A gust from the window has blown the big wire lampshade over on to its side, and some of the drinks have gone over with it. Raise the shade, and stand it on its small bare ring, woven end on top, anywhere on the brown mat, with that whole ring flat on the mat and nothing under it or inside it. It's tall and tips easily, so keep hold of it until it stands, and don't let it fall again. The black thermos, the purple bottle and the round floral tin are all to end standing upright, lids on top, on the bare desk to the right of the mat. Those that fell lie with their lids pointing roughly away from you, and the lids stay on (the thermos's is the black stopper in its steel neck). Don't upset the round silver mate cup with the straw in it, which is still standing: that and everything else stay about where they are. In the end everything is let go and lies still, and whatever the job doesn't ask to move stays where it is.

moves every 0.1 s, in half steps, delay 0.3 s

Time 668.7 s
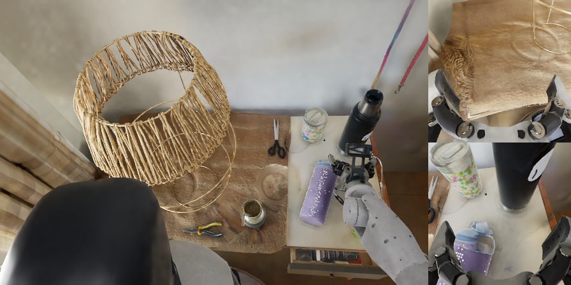C559 R578743367513543589598505483126e580678242 L371739324534529589594495466126e372695196

R474488484471506507500
R468488485471504507500
R468490485469504509500
R470490486469504509500
R474490488469506507500
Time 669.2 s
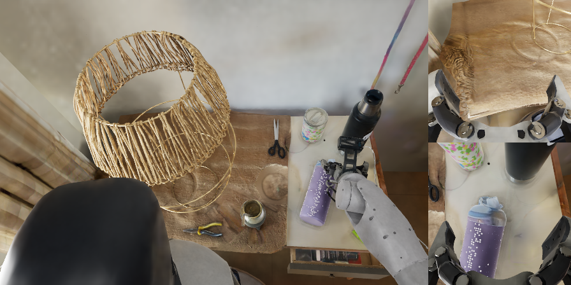C559 R571744360513571570597506476126e580677243 L371739324534529589594495466126e372695196

R476490487469506507500
R476490487469506507500
R478490487469508507500
R478490485469508509500e493506549
R481492488471508509500e492508545
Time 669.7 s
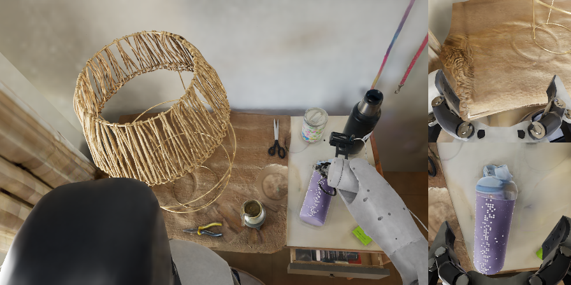C559 R563745354509590542595505469126e580676252 L371739324534529589594495466126e372695196

R481500488475508508500
R486498491481506505500
R494496499490502502500
R496498501492502502500
R493502496488502503500
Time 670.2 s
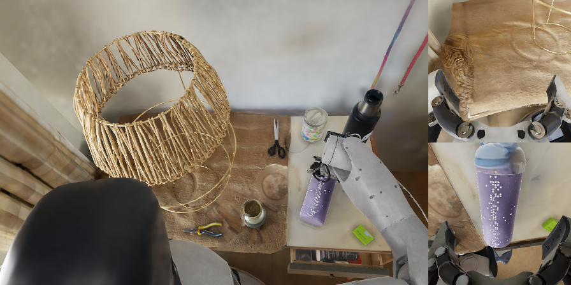C559 R558744348504599515592502462126e579676263 L371739324534529589594495466126e372695196

R490502494488504503500
R492500494488504503500
R493500496488502503500e494482520
Re497482513
R503496505
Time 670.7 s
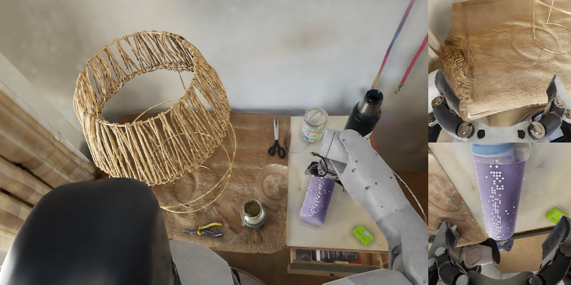C559 R556745346501600504591500459126e578675268 L371739324534529589594495466126e372695196

R503496505
R501496506
R501496506
R499498504
hold
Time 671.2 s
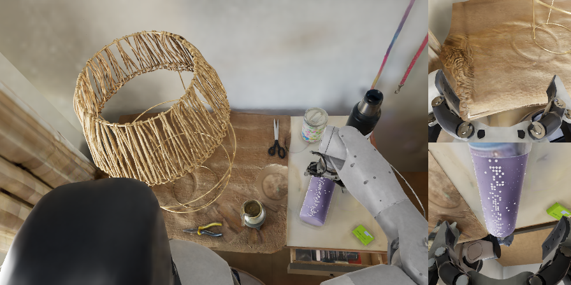C559 R555745345501600500591499458126e577673270 L371739324534529589594495466126e372695196

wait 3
R500530500502502500500
R500560498
R498574490
R500546492
R500540492
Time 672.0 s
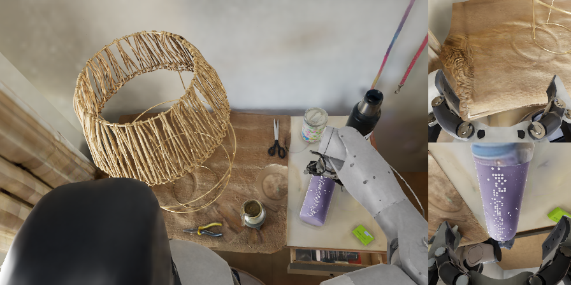C559 R555748347501600502591500458126e577673270 L371739324534529589594495466126e372695196

R500544498
R499546494
R499536496
R501528496
R499524496
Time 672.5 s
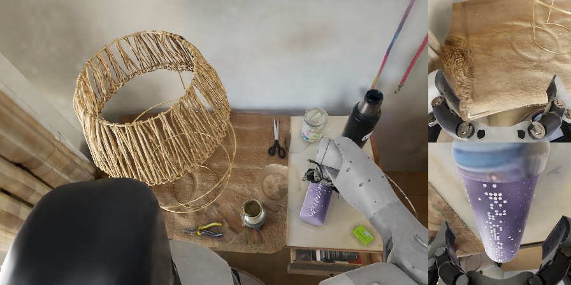C559 R555760346501600502591500458126e576677272 L371739324534529589594495466126e372695196

R499520496
R499518496
R501518496
R499520496
R499518496
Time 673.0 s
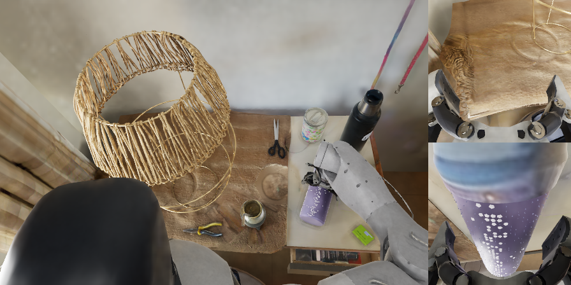C559 R555766346501600502591500458126e576679273 L371739324534529589594495466126e372695196

R499512496500500498460
R499506496500500498460
R499504496498500500460
R499504496498500500460
R499504496498500500460
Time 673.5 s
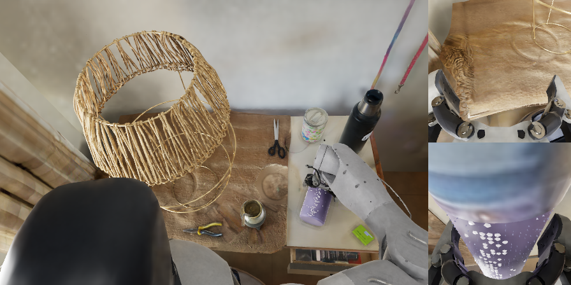C559 R555769346501600502590500457103e575680273 L371739324534529589594495466126e372695196

R499504496498500500460
R499504496498500500460
R499504496
R499504496
R499504496
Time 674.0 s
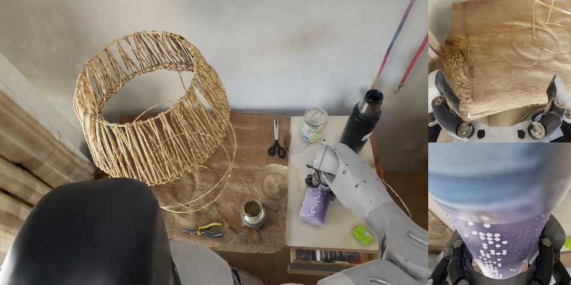C559 R555769346501600502590499457081e576679272 L371739324534529589594495466126e372695196

R499504496
R499504496
R499504496
R499504496
R499504496
R499504496
R499504496
R499504496
R499504496
R499504496
R499468494504498499490
R499432494510496498490
R501430504524494496490
R501446514534490496490
R502460508536490496490
R502464510538490495490
R502466510537490493490
R501470506537490493490
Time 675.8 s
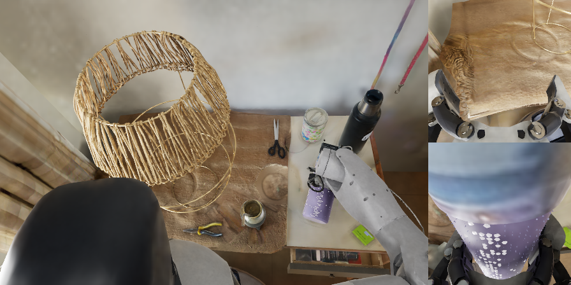C559 R556757346504598519593503463081e579677262 L371739324534529589594495466126e372695196

R501470506538490495490
R503472505536490494490
R505476503536490494490
R503476503536490494490
R503478503536492494490
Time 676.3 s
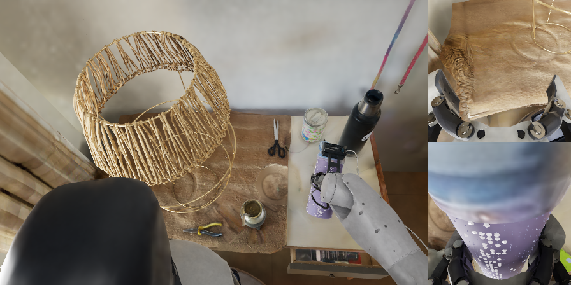C559 R557749350506585553596509474081e580677245 L371739324534529589594495466126e372695196

R501478506536492494490
R501480506535492492490
R501482506535494492490
R497484507535496492490e500488498
R496486509535496492490e502490510
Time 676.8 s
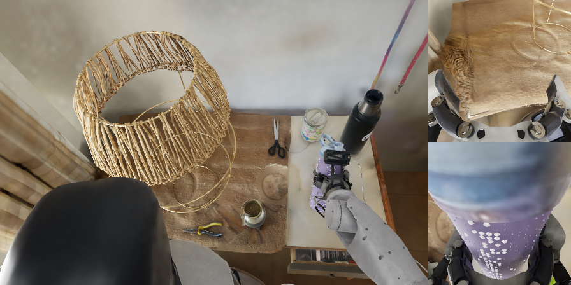C559 R558742353506561579598510486081e579676233 L371739324534529589594495466126e372695196

R493492512535496492490
R493494516535498490490
R492502516533500490490
R491502514531502491490
R494506508519502493490
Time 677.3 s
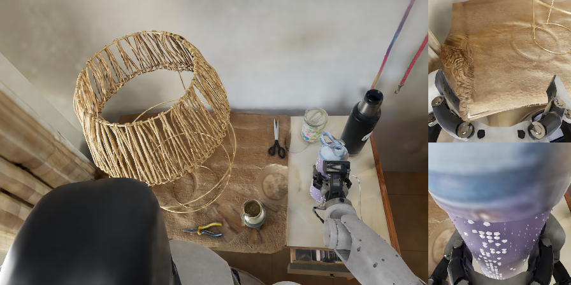C559 R558736357506529595599506492081e579675234 L371739324534529589594495466126e372695196

R495512505509500496490
R497512507509500496490
R497512507512502497490
R497514505512502497490
R497512503509500496490
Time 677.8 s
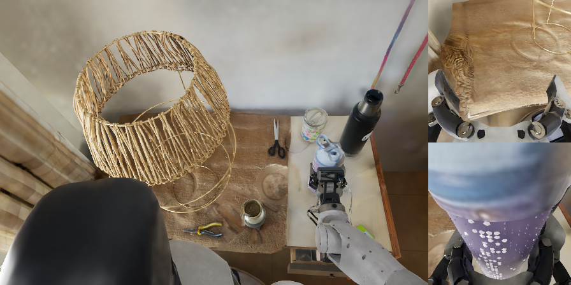C559 R557737360509509599600502491081e580679244 L371739324534529589594495466126e372695196

R499508502
hold
hold
hold
hold
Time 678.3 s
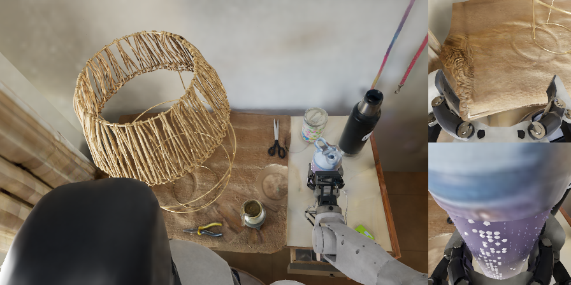C559 R556740361509502600600500491081e580682251 L371739324534529589594495466126e372695196

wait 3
R500506500
R500512502
R500518502
R500518500
R500518500
R500516500
R500512500
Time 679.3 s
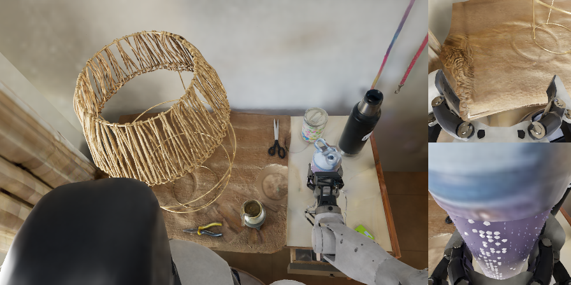C559 R556741361510501600600500490081e580683252 L371739324534529589594495466126e372695196

R500510500
R500508498499500502540
R500508498499500502540
R499508496498500500539
R499508496498500500519
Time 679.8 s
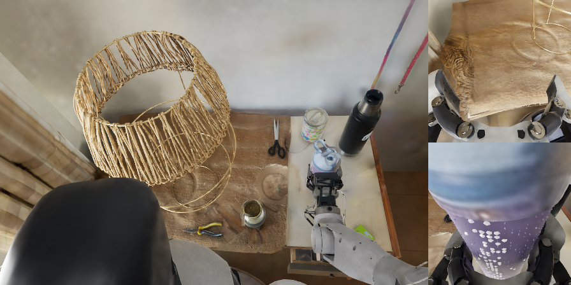C559 R556743362509500600600500491084e579684254 L371739324534529589594495466126e372695196

R501508498498500500505
R501506498
R500506498
R500504498
hold
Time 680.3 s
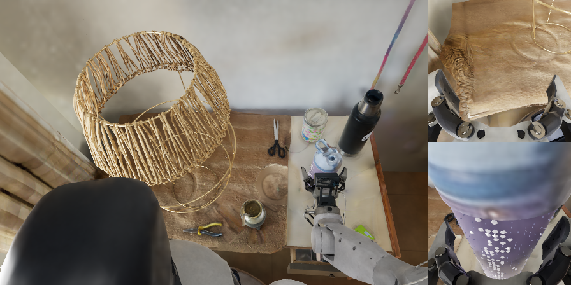C559 R556743362509500600600500491125e579684254 L371739324534529589594495466126e372695196

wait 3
R497490472
R495480444
R497482445
R496476448
R495468444
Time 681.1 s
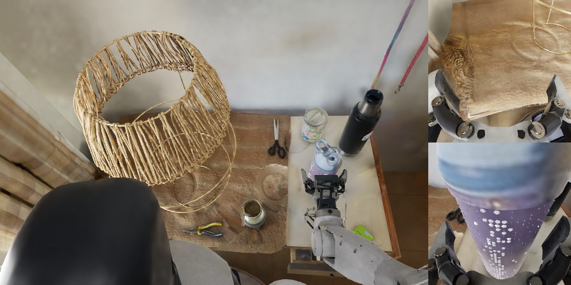C559 R556742358509500600600500491125e580683252 L371739324534529589594495466126e372695196

R495472446
R496446449
R496416449
R499436471
R499474494
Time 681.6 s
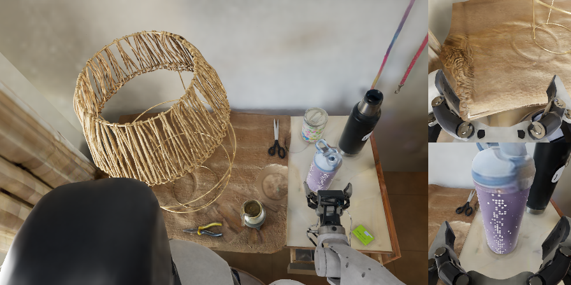C559 R555735344509501600600500491125e580677238 L371739324534529589594495466126e372695196

R498496500
R500496500
R500496502
R500496502e501492506
Re502494508
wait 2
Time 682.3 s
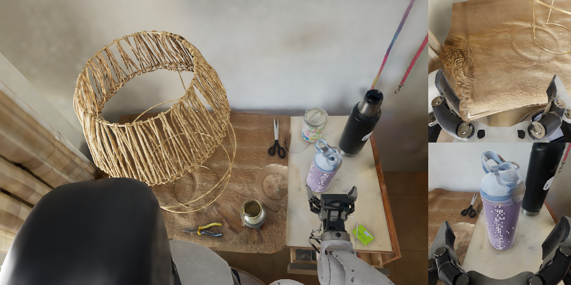C559 R554726339510501600600500490125e578671226 L371739324534529589594495466126e372695196

hold
hold
hold
hold
hold
hold
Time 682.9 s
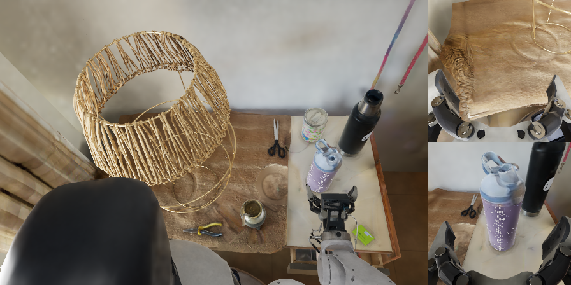C559 R554726339509501600600500491125e578670227 L371739324534529589594495466126e372695196

hold
hold
hold
hold
hold
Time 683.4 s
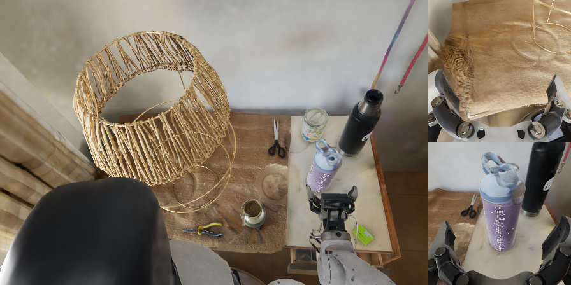C559 R554726339509501600600500491125e578670227 L371739324534529589594495466126e372695196

done
